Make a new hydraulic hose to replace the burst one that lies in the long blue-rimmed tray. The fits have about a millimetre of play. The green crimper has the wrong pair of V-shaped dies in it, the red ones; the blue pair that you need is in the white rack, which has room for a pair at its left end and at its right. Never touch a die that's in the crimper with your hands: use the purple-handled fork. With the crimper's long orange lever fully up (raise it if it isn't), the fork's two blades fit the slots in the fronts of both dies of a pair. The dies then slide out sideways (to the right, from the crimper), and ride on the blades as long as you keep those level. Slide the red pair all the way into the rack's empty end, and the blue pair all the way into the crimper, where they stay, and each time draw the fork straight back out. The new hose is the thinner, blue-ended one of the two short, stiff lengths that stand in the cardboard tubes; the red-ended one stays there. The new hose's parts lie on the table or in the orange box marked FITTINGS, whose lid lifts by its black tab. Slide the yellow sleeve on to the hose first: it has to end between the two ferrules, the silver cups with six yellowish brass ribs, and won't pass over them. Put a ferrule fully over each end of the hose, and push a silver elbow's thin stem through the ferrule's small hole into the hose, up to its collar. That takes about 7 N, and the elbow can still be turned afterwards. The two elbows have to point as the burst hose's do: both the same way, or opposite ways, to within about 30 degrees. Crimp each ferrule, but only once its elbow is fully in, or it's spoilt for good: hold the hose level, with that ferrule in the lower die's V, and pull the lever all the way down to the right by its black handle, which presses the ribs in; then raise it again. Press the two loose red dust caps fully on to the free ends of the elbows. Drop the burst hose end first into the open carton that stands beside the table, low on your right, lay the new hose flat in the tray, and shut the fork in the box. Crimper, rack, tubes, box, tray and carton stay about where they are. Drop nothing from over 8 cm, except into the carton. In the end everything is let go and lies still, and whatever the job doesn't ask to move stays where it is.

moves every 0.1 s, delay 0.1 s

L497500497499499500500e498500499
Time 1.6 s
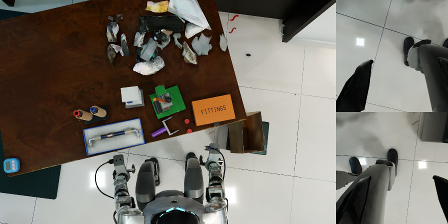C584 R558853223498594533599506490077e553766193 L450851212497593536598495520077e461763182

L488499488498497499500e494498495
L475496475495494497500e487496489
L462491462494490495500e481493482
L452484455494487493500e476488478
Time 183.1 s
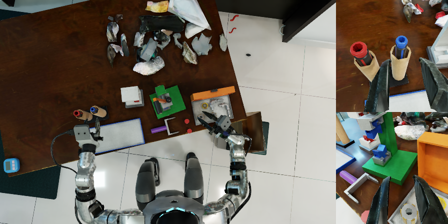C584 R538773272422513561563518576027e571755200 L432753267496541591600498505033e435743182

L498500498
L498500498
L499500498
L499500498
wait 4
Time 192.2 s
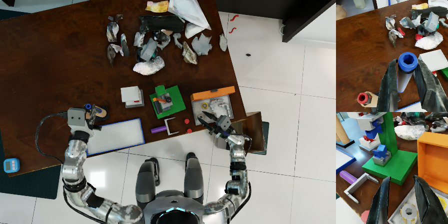C584 R538773272422513561563518576027e571755200 L440724277511542590599500488018e433724200

L504499499
L504499499500502500490
L504499499500502500490
L505500498500503500490
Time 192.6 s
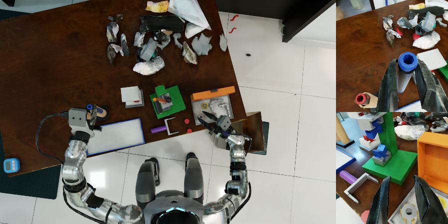C584 R538773272422513561563518576027e571755200 L441724277513542590599500486018e433724200

L504499498500503499490
L504499498
L503499499500502499490
L503499499500503500490e498496497
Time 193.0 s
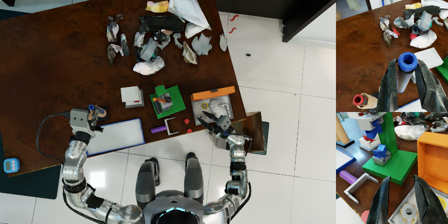C584 R538773272422513561563518576027e571755200 L442723277516542590598500483018e433724199

L503499499
L503500499500502499490
L503501499
L501501499
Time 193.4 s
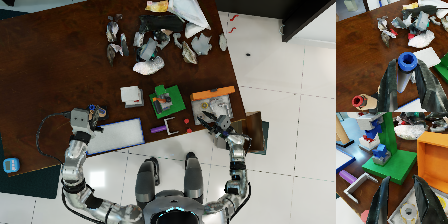C584 R538773272422513561563518576027e571755200 L443723276518541589598501480018e432723199

hold
hold
hold
hold
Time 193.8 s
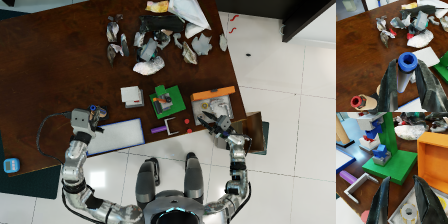C584 R538773272422513561563518576027e571755200 L444723276519542589598500479018e432723199

hold
hold
hold
hold
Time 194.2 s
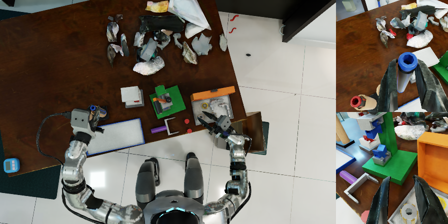C584 R538773272422513561563518576027e572754200 L444723276519541589598500479018e432723198

hold
R501499502499501500500e501499500
R502496507498504499500e502499500
R504493513497508499500e503497501
R507488518497512498500e503496502
R510486521496515496500e504495502
R511486521494517494500e505494503
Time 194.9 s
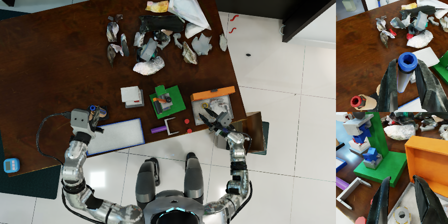C584 R540771278431519570573519566027e573753200 L444723276519541589598500479018e432723198

R512486519494518492500e505493503
R513487514494517490500e505493503
R514489510494516489500e505493503
R515489506495515488500e505493503
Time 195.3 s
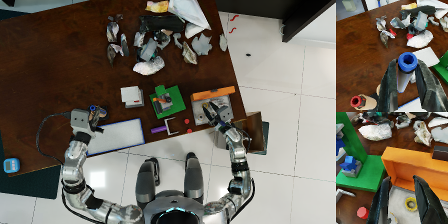C584 R545767283448530580585514550027e574752201 L444723276519541589598500479018e432723198

R514491503497513488500e504494502
R511492500498510490500e503496501
R508493500499507493500e502497501
R505495501500504497500e501498501
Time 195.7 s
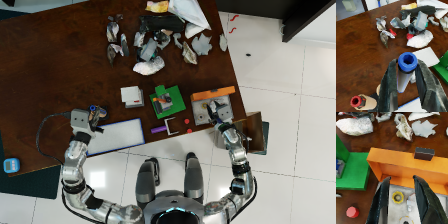C584 R549765284465541584593504537027e575750202 L444723276519541589598500479018e432723198

R503496501
R502497501
R502496501
R502497501
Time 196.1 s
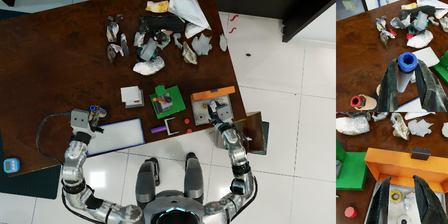C584 R549765284467541585593503535027e576749202 L444723276519541589598500479018e432723198

R502497501
R502497501
R502497501
R502497501
R502497501
R501498501
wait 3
R501499503e499500502
R502500511501502500500e495500508
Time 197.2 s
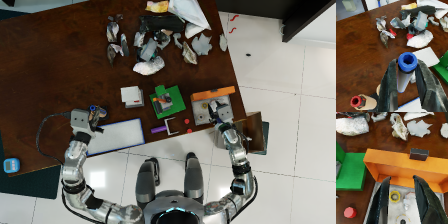C584 R549764284467540585594503535027e575749203 L444723276519541589598500479017e432723198

R503503520501504501500e490500515
R502508528500506501500e485500521
R500511530499506500500e482499524
R498512530498505498500e481497525
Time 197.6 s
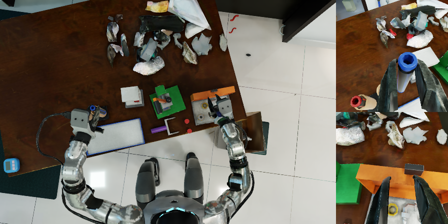C584 R549763293471537588595505530027e571749209 L444723276519541589598500479017e432723198

R496513526498504497500e481495523
R494513520497502496500e484495519
R495512512497501496500e489496512
R497511504497500497500e494498506
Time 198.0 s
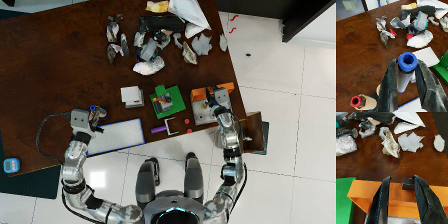C584 R548764302475538589597503526027e566747216 L444723276519541589598500479017e432723198

R498509499497499498500
R498509498497499498500
R498509498497499498500
R498509498497500499500
R498509498497500499500
R498508498497499499500
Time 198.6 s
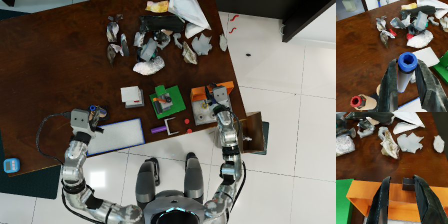C584 R547764302475538589597502526027e565747217 L444723276519541589598500479017e432723198

R498509497497499499500
R498509497497499499500
R498508497497499499500
R498508497497499499500
R498509497497499499500
R498509497497499499500
R498508497497499499500
R498503498498500499500
R499497499499500499500
R499495499
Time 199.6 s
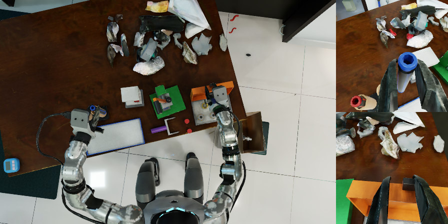C584 R547764302476539589597502526027e565747217 L444723276519541589598500479017e432723198

R500494494498502500500
R501493490497505501500
R500494488497505502500
R501498487496506502505
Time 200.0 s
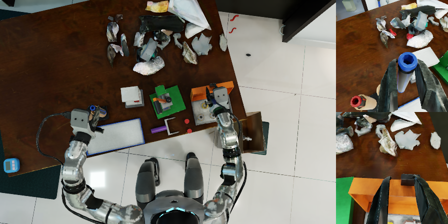C584 R548763299480541589598503521027e566748215 L444723276519541589598500479017e432723198

R501501485496507501505
R501502484495507501500
R500502483494507501500
R499502487495505501500
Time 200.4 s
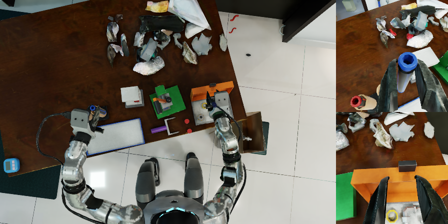C584 R550763295487545588599505512031e566750213 L444723276519541589598500479017e432723198

R498505487495506501500
R498508486494508501500
R498510485493509502500
R499508487494507501500
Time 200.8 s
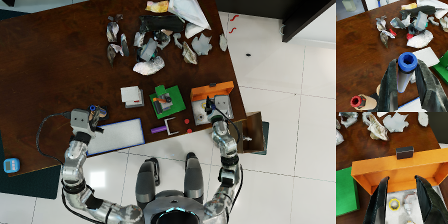C584 R550765290496552586600507500031e563753212 L444723276519541589598500479018e432723198

R497511490493507501500
R495514491493508501500
R494517491492509501500
R496512494494507500500
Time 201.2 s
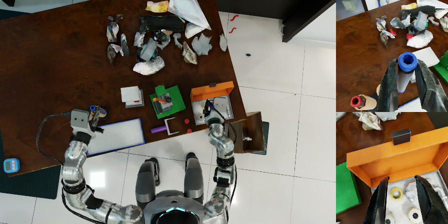C584 R550769287503557582599509490031e560755212 L444723276519541589598500479018e432723198

R495512495494506500500
R493514496494507500500
R492517495493508500500
R494514496494507500500
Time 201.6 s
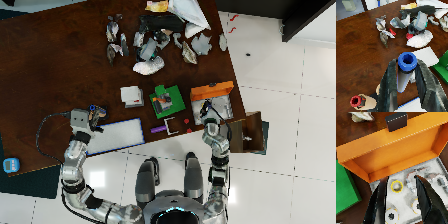C584 R548774285511564576597509478031e554757212 L444723276519541589598500479018e432723198

R494514497494507500500
R494515496494508499500
R493515496494508499500
R494513497494507499500
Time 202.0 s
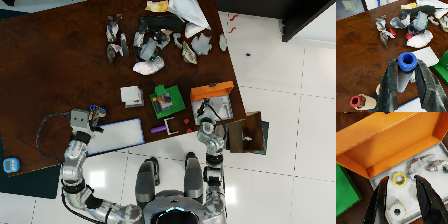C584 R547779283518570569594509467031e549758213 L444723276519541589598500479018e432723198

R494511497495506499500
R494511497495505499500
R493510497496505499500
R493509498496504499500
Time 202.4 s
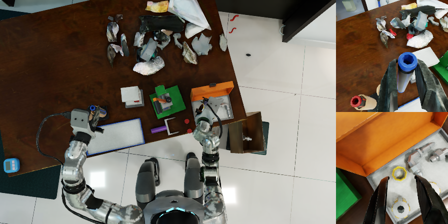C584 R547783282523574563590507458031e546758213 L444723276519541589598500479018e432723198

R493508498497503499500
R494506499497503499500
R493504499498502499500
R493504499498501499500
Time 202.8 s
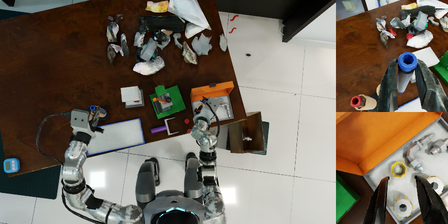C584 R546786281526577558588506452031e544758213 L444723276519541589598500479018e432723198

R493504499498501498500
R493504500498501498500
R493503500498501498500
R493503500
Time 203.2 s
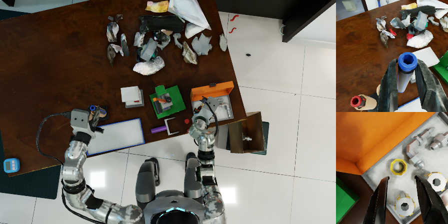C584 R546788280529579555586505449031e542757214 L444723276519541589598500479018e432723198

R493502500499500499500
R493502500
R492502500499499499500
R493501501499500498500
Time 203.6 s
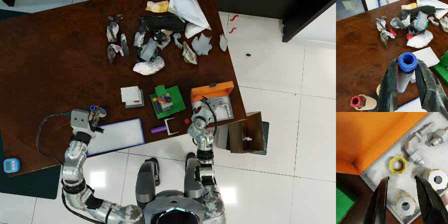C584 R546789280529579553584505446031e541757214 L444723276519541589598500479018e432723198

R493502500
R493502500499500498500
R493501500
R493502500498499498500
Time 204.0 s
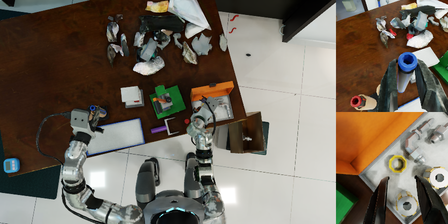C584 R545790279531581550583503444031e540757214 L444723276519541589598500479018e432723198

R493501501499500498500
R493501501
R493500501
R494498501
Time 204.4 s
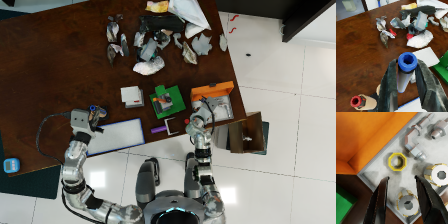C584 R545791279532581548581503442031e540757215 L444723276519541589598500479018e432723198

R493498501
R493498502500497499500
R493498502500497499500
R493498501500497498500
R494498501500497498500
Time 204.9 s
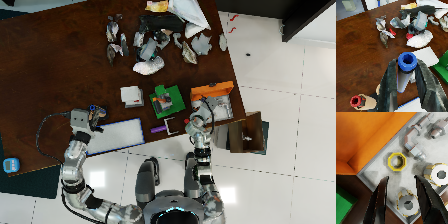C584 R545791279532582548581503441031e540756215 L444723276519541589598500479018e432723198

R494498502501497498500
R493498502501497499500
R493498502501497498500
R494498501500497498500
R494498501500497498500
R494498501500497498500
R493498502501497498500
R493498502501497498500
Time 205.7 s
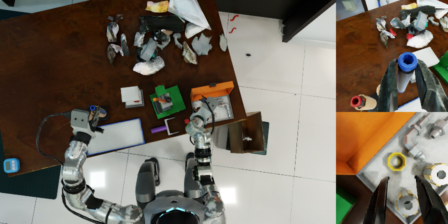C584 R545791279532582548581502441031e540756215 L444723276519541589598500479018e432723198

R494497502501497498500
R494498501500497498500
R494498501500497498500
R494498502501497498500
R493498502501497498500
R493498502501497498500
R494498501500497498500
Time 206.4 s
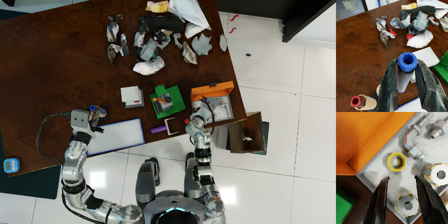C584 R545791279533582548581502441031e540756215 L444723276519541589598500479018e432723198

R494498501500497498500
R494498501500497498500
R493498502501497499500
R493498502501497499500
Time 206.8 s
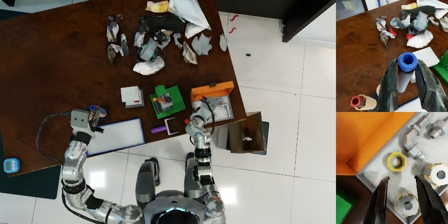C584 R545791279533582548581502441031e540756215 L444723276519541589598500479018e432723198

R493497502501497498500
R493498501500497498500
R493498501500497498500
R492497504501496499500e501499501
R490496508503495498500e507497504
R490497511504495498500e514495506
R491501509502495498500e518493507
R496507504500497498500e518493507
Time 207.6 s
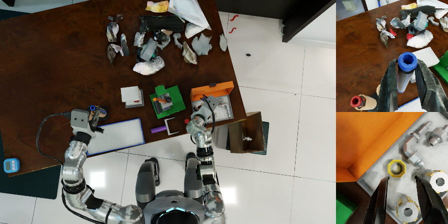C584 R547790282534580550581502442031e543756216 L444723276519541589598500479018e432723198

R497509500498498499500e512494505
R494506499e504497503
R493502500
R494500501
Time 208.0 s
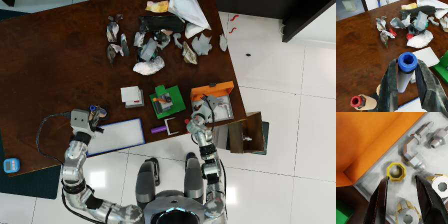C584 R547793282534580549581501442031e548754217 L444723276519541589598500479018e432723198

R494499501
R495499501
R495499501
R494499501
R494499501
R495499501
R495499501
R495499501
R495499501
R495499501
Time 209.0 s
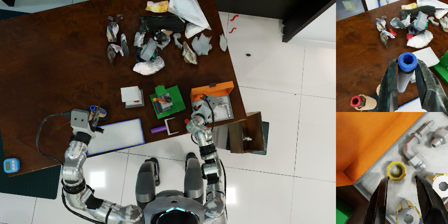C584 R547793282534580549582501442031e548754217 L444723276519541589598500479018e432723198

R496499501
R497499501
R498499501
hold
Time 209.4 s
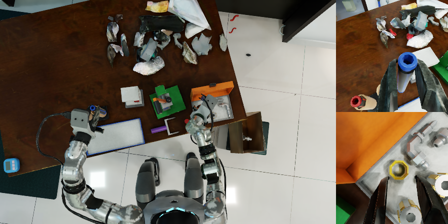C584 R546793282534580550582500443031e548754218 L444723276519541589598500479018e432723198

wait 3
R499503501500500500505
R499505502500500500505
R500505504
R500504504
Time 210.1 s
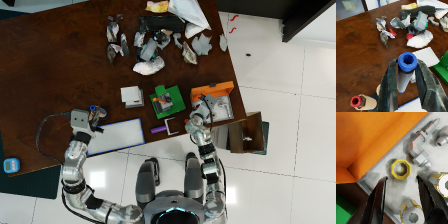C584 R545794282533580549582501443036e547753218 L444723276519541589598500479018e432723198

R502504503
R503504502
R503504503
R503503503
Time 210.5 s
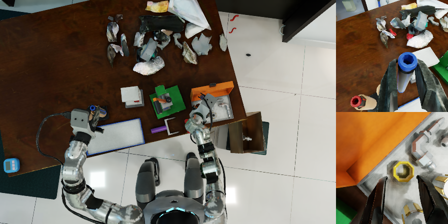C584 R545795283533580549582501443036e547753219 L444723276519541589598500479018e432723198

R503503503
R503502502
R503502502
R502502502
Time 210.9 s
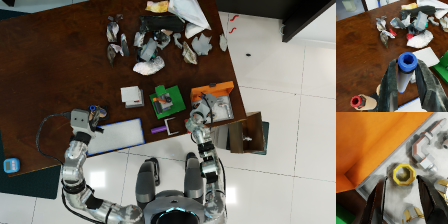C584 R546796284533581549582501443036e546752220 L444723276519541589598500479018e432723198

R503502503
R503502503
R503503503
R502503502
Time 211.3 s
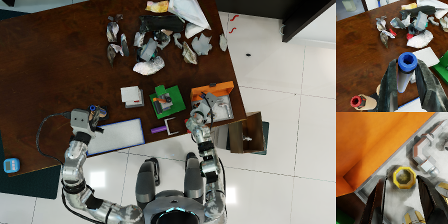C584 R547797285533580549582501443036e546751220 L444723276519541589598500479018e432723198

R502503502
R502503502
R502502501
R502502499
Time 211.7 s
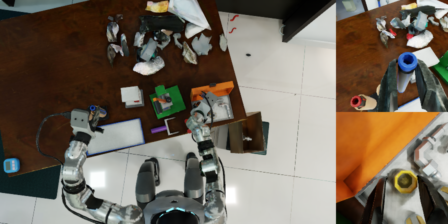C584 R547798286533580550582501443036e546751221 L444723276519541589598500479018e432723198

R502502498
R501502498
R502502498
R502502498
R501502499
R501502499
R502503498
R502502498
R502502498
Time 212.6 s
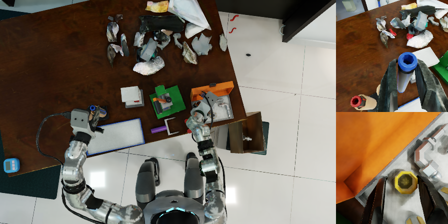C584 R547798286533580550582501443036e546750221 L444723276519541589598500479018e432723198

R501502498
R502502498
R502502498499499499465
R501502499499499499465
R502502498499500499476
R502502498500500499476
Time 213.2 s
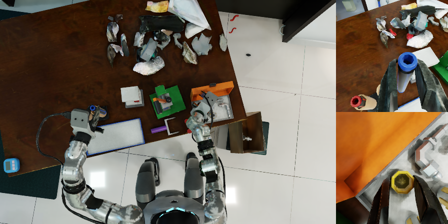C584 R547798286533580550582501443025e546750221 L444723276519541589598500479018e432723198

R502502498500500499476
R502502499
R502502499
R502503498
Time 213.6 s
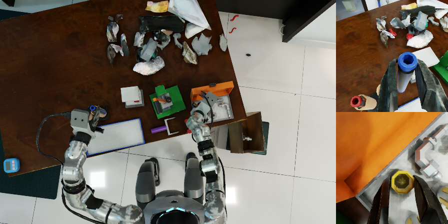C584 R547798286533580550582502443025e546751221 L444723276519541589598500479018e432723198

R502502498
R502502498
R502502498
R502502498
R502502498
R502502499
R502502499
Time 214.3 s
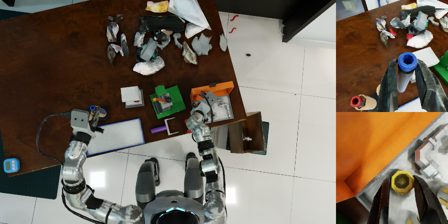C584 R547798286533580550582502443025e546751221 L444723276519541589598500479018e432723198

R502501499499500501490e502501499
R501497499499499507490e507501498
R499489501501498514490e513502496
R497477504504495520490e519503494
R495463507508492523490e522502494
R497451506512489522490e524501492
